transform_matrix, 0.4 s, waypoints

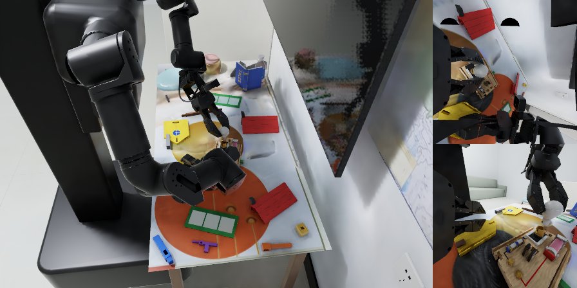R 154 -28 60, -49 74 -47, 38 -31 -87, 17. L 311 76 112, 50 -50 -71, -71 -71 0, 43. Camera 194 -895 1032, 7 70 -71, 100 -9 0
right matrix: 0.786 0.376 -0.490 0.154 0.605 -0.305 0.736 -0.028 0.127 -0.875 -0.467 0.060; gripper: 0.017
left matrix: 0.504 -0.706 0.498 0.311 -0.499 -0.708 -0.499 0.076 0.705 0.003 -0.709 0.112; gripper: 0.043

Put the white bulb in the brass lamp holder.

left matrix: 0.503 -0.708 0.497 0.311 -0.499 -0.707 -0.502 0.075 0.706 0.005 -0.708 0.110; gripper: 0.000
